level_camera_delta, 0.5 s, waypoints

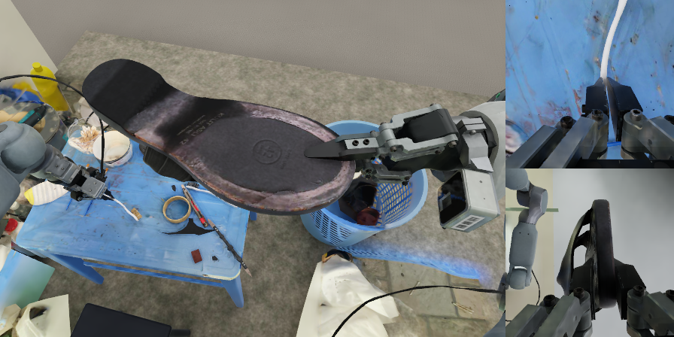R 55 243 155, -99 -7 -15, 8 -100 -5, 15. L -403 819 386, 28 96 6, -41 17 -89, 4. Camera 866, 0 86 51, 100 0 0

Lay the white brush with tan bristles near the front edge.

R421636542501519498485 L413494427511469495496
